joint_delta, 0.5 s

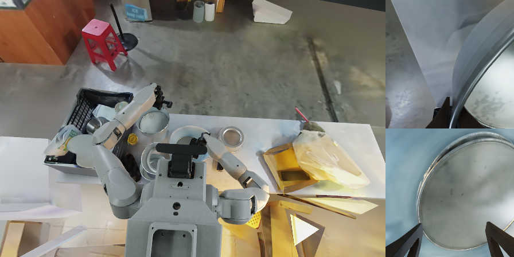R joints -19 -33 47 102 53 30 73, 466 -43 66, 6 30 -95, 23 92 31, 69. L joints 62 38 -68 -72 -21 15 89, 693 228 221, -3 1 -100, -97 26 3, 4. Camera -128 -48 1467, 47 2 -88, 5 -100 1

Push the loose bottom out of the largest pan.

R467498478564430474593480 L500500500500500500500496
